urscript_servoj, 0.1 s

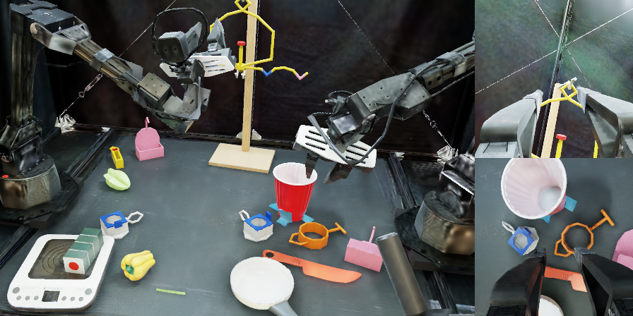R joints 25 -13 34 -33 74 134, -17 -180 164, 48 19 -86, -5 -97 -24, 28. L joints -9 14 16 125 113 -130, 113 71 421, 75 -4 65, -26 -94 24, 36. Camera -808 -98 618, 88 9 -47, 12 -99 4
servoj([0.4354, -0.2335, 0.5963, -0.5704, 1.2837, 2.3332]) # right
rq_move(139) # right
servoj([-0.1493, 0.2507, 0.2806, 2.1768, 1.9714, -2.2623]) # left
rq_move(109) # left

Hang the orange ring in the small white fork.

servoj([0.4268, -0.1064, 0.5167, -0.4928, 1.3625, 2.4477]) # right
rq_move(156) # right
rq_move(103) # left
